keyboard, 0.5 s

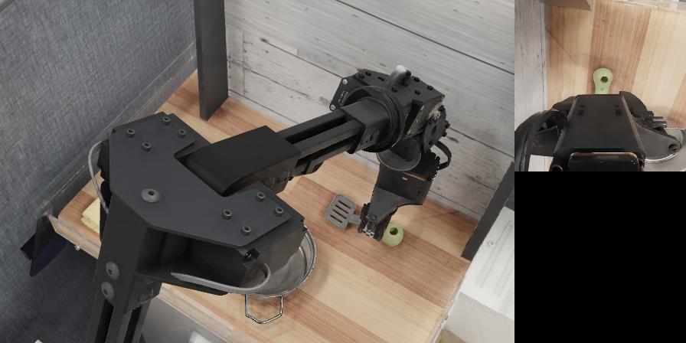R 122 572 352, -1 100 2, -43 1 -90, 39. Camera 615, 0 82 57, 100 0 0

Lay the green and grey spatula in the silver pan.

> f26 s2 e1 x1
